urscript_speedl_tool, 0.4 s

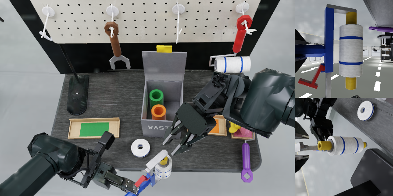R 33 620 232, -57 70 -43, 59 -2 -81, 29. L -77 751 150, 92 1 -40, 0 -100 -1, 22. Camera 865, -5 85 52, 100 5 0

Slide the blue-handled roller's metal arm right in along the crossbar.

speedl(in_tool([-0.094, 0.001, 0.019, -0.09, 0.07, -0.14]), a=5) # right
rq_move(225) # right
speedl(in_tool([0.000, 0.000, 0.000, 0.00, 0.00, 0.00]), a=5) # left
rq_move(255) # left
